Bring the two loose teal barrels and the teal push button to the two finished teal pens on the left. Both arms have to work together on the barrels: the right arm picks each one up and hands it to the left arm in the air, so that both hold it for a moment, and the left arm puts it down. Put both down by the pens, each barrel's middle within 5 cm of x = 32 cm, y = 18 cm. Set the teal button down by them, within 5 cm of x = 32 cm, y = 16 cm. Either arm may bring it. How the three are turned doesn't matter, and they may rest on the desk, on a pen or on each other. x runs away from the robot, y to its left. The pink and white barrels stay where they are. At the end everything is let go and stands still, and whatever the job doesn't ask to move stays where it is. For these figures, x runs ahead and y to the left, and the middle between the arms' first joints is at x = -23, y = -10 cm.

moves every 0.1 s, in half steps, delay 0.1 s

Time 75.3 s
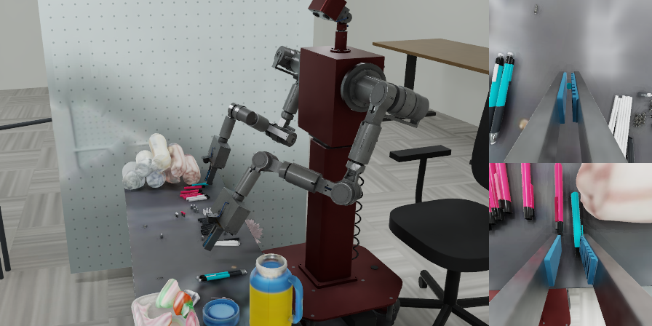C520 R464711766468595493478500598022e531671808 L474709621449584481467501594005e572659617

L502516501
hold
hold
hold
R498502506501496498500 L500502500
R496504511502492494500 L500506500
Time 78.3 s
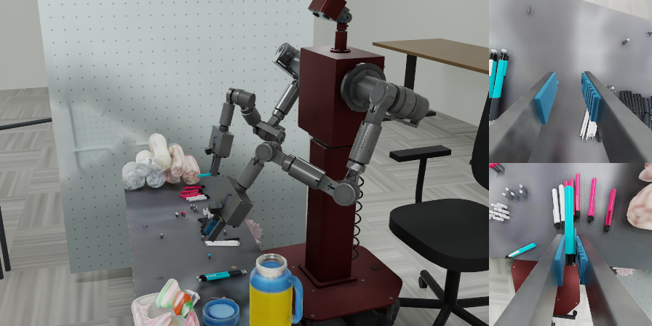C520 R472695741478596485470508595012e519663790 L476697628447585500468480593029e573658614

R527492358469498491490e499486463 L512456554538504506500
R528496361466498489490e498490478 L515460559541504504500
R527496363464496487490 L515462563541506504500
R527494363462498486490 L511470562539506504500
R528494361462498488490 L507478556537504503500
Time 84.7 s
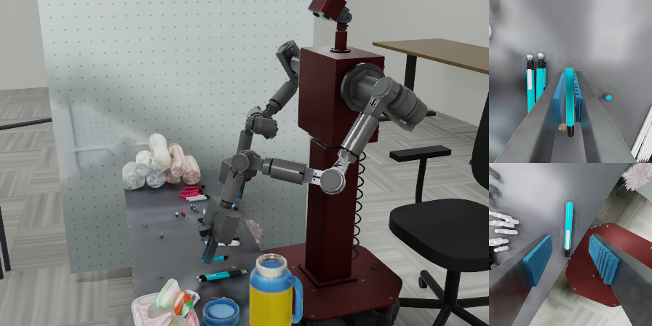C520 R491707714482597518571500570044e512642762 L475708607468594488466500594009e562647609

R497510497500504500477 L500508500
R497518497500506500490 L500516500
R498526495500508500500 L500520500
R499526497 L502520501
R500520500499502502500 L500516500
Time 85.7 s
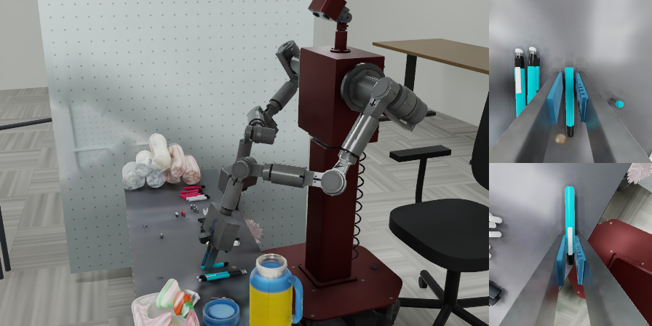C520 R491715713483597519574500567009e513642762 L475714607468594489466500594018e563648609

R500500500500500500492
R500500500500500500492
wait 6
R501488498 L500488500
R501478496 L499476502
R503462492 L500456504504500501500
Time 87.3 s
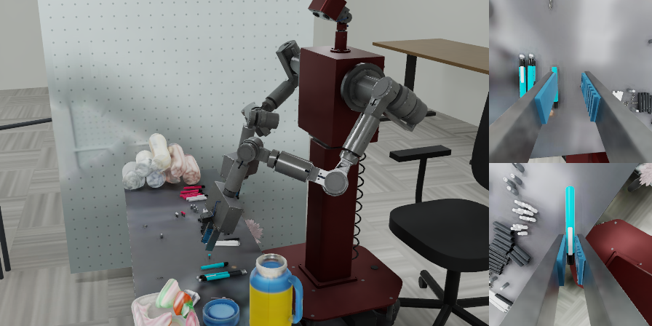C520 R492702707478597505564510576009e507640765 L475697614462593504467482593029e565647606

R491474437462454510492 L515452587539500515500
R488478427460452509492 L516452600541500515500
R487482414460450511492 L516458600542500513500
R485484401458450510492 L515462597542500513500
R487486402458450510492 L509476586538500514500
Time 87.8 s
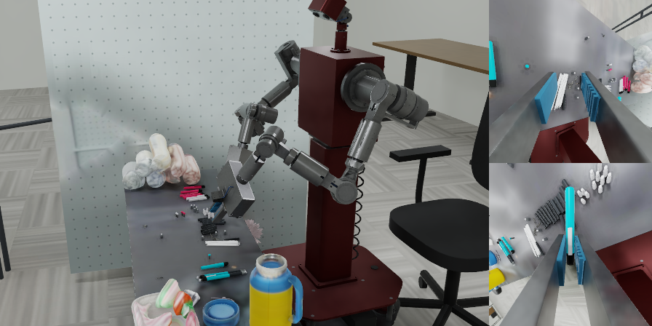C520 R490695686478589460524545586009e501644778 L479685638451579536472446579029e573656610

R487486408458452510492e503520531 L504490581534500512500
R488488427463456508492e506518525 L498506563528500510500
R494490442468460507492 L493518553524500509500
R495494462473468505492 L494520534514500503500
R496494477477474504492 L495514519
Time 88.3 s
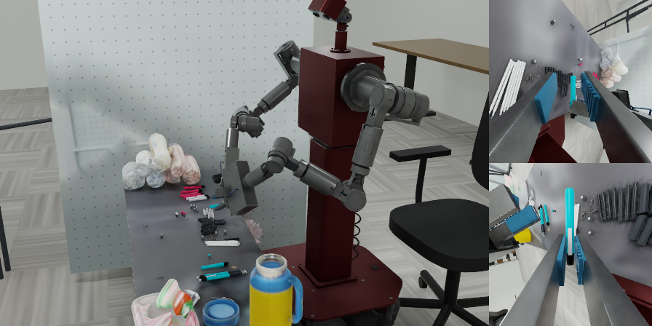C520 R487691665498566425482574565009e499647786 L479686656444561556477424561029e580664618

R497498490489488502492 L497506508
hold
hold
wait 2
L498506506502500501493
L496510511502500501493
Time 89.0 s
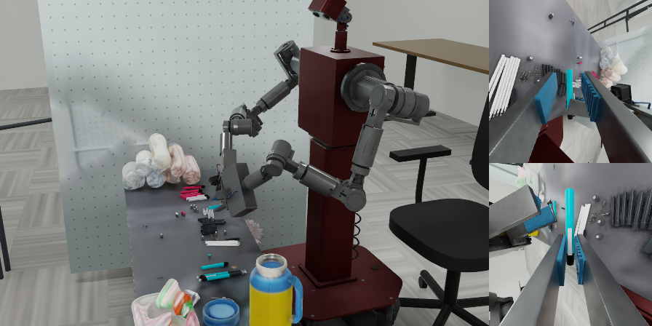C520 R487691665501562422478577560009e498647788 L479686657444561556478424561028e580664620

L493516519
L491522524
L493518519
L496510511
L498504506500500500476
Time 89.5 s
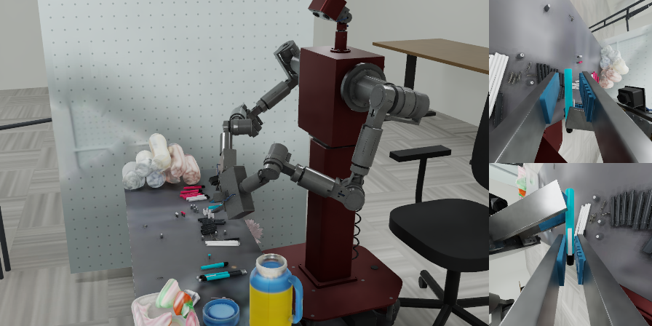C520 R487691665501562422478577560009e498647788 L477690661444561556478423560024e580665623

L501502503500500500476
L499500502500500500492
L500500500500500500492
L500500500500500500492
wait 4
R500498500500500500518
R500500500500500500518
R500500500500500500508
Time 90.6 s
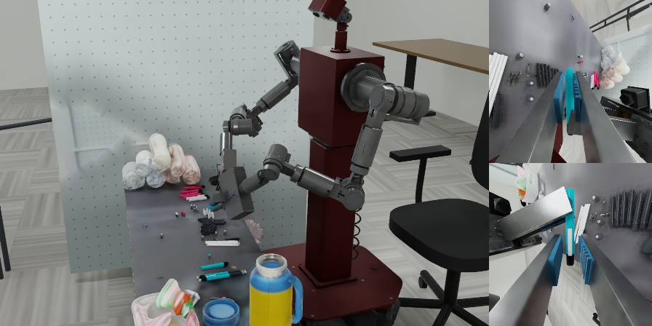C520 R487691665501562422479577561026e498647788 L477690661444561556478424561009e580665623

hold
hold
hold
R500496506500500500540 L499500485492500497492
R500492511500500500540 L497502469485500494492
R500484523504500501526 L491506431473500492492
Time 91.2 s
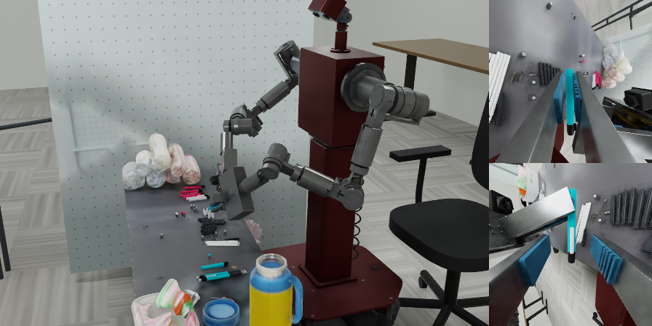C520 R487691665501562422478577560057e498646788 L477691660445563554477426563009e579664622

R498478535509500503508 L490510400464500489492
R495476549515500506500 L489508381457500484492
R494476557521500508500e489492513 L486508376453500483492
R493478566524500509500e492494510 L487510386451500484492
R492482574526500510500 L489512402451500484492
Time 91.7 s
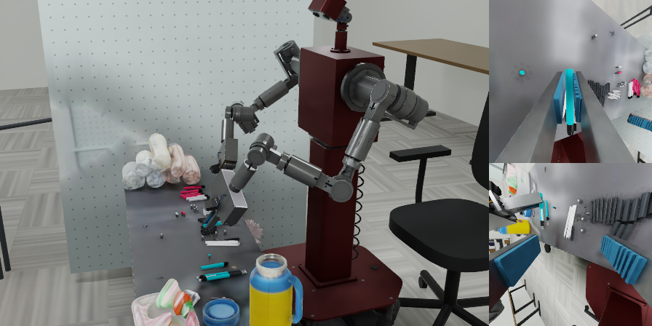C520 R486685677498572431475567570074e494644792 L474694633455585527469457585009e568654612

R495484577526500510500 L493524421455500483492
R491486582528500510500 L493534431459500485492
R493490572527500512500e496494492 L495546451466500488492
R492492561527500512500e506502479 L495552468471500491492
R499494549526500510500 L499556485485500494492
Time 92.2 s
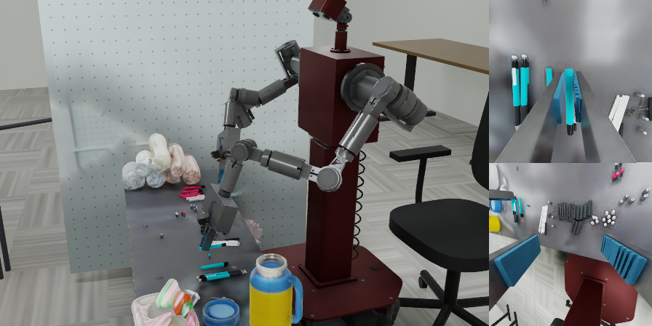C520 R484683699490588454469541586074e491640793 L473705614468594490466499594009e560646612

R496492539523500508500 L500556496
R497496525519498507500e509498469 L501542498
R499498515515500506500e518508464 L500524500
R502500507508500503500 L500510500500500500514
L500504500500500500510
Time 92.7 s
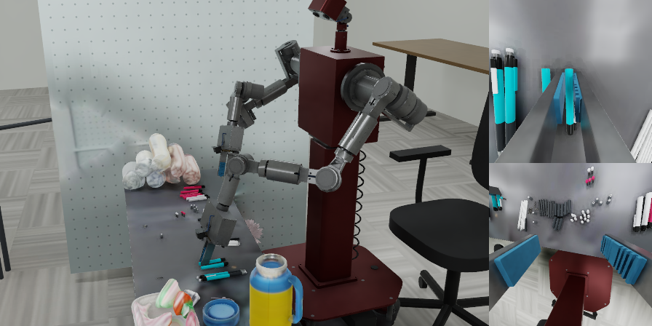C520 R484681705485593467466526590074e492639787 L472714613469594489466500594016e560647614

hold
hold
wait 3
L500484500
L500468500
Re515514488 L504446500
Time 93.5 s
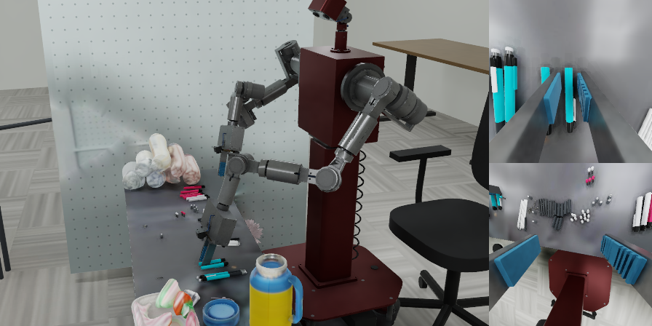C520 R484681705485593467466526590074e493639786 L472711614469594489466500594020e560647613

Re518518485 L509432499
L518434498499500502540
L526440499500500500540
L534446500500500500533
Re517516487 L540450500500500500515
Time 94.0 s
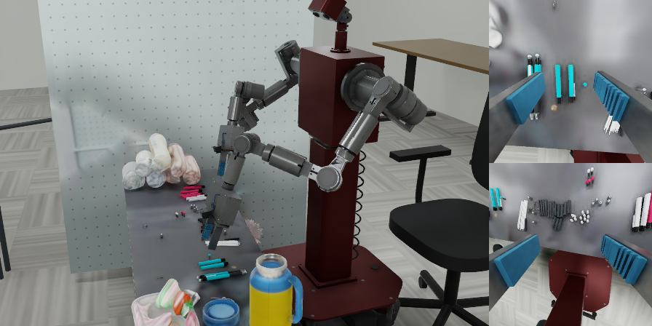C520 R484681705485593467466526590074e494641785 L478694614468594489467500594069e560645610

Re517516487 L533466497500500500505
L524480498
L511490500
hold
hold
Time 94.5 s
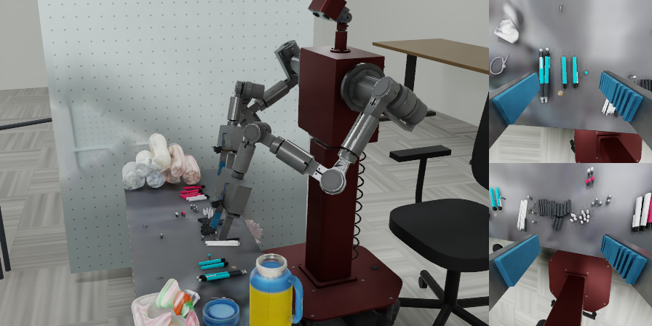C520 R484681705485593467466526590074e496643784 L483689614468594489467500594073e562646608

hold
hold
hold
hold
hold
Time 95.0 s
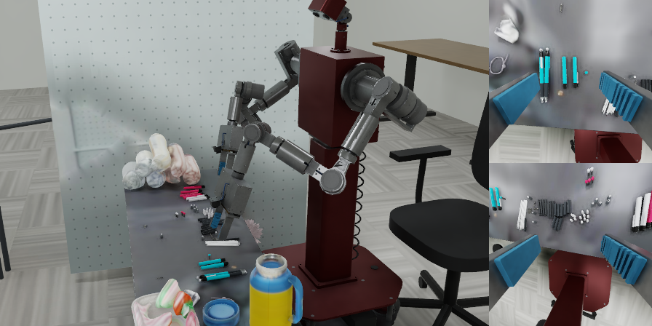C520 R484681705485593467466526590074e496643784 L483689614468594489467500594073e562646608

hold
hold
hold
hold
hold
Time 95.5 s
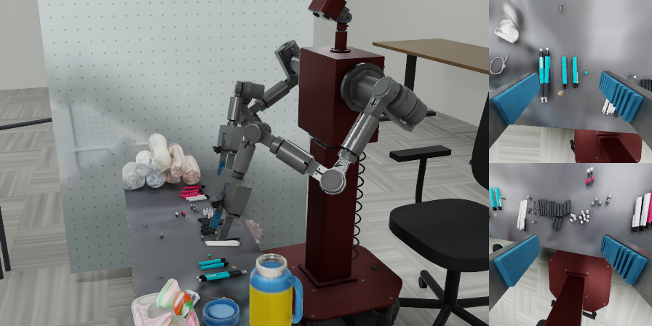C520 R484681705485593467466526590074e496643784 L483689614468594489467500594073e562646608

hold
hold
hold
hold
hold
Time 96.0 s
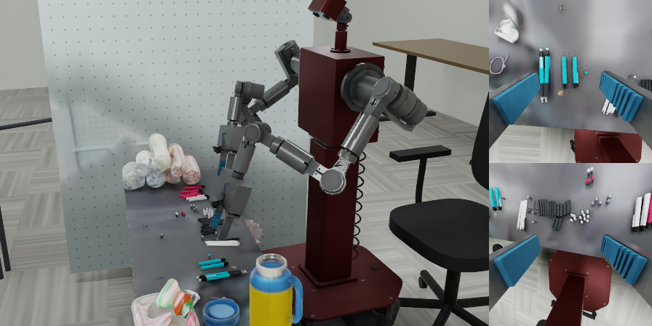C520 R484681705485593467466526590074e496643784 L483689614468594489467500594073e562646608

done
